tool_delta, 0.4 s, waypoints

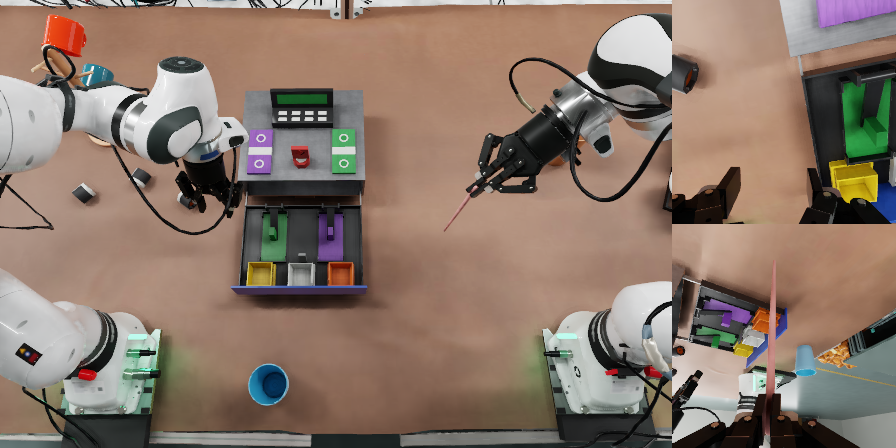R 242 714 336, -68 63 -38, 50 1 -87, 7. L -272 895 373, -5 95 -32, 98 -2 -21, 59. Camera 1033, -1 93 36, 100 1 0

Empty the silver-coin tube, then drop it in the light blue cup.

R500501500500499501493 L532434488506499502499
